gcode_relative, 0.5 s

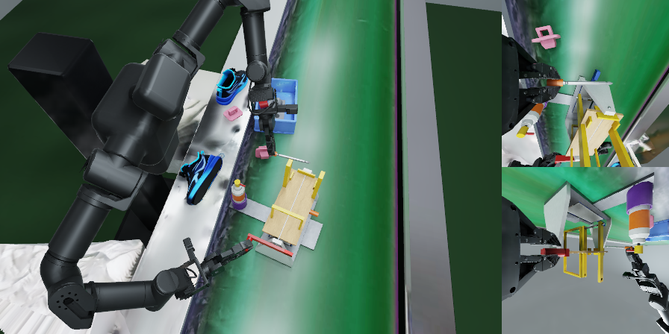R 354 -215 171, 72 69 0, -1 0 100, 20. L 355 189 157, 28 -42 -86, 3 -89 45, 18. Camera 441 -513 1197, -13 50 -86, 97 24 -1

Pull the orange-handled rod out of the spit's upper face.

T1 G91 G1 X0.0 Y0.0 Z0.0 A0.0 B0.0 C0.0 S0.0
T2 G91 G1 X38.8 Y26.6 Z-101.6 A21.0 B-1.1 C2.2 S0.0
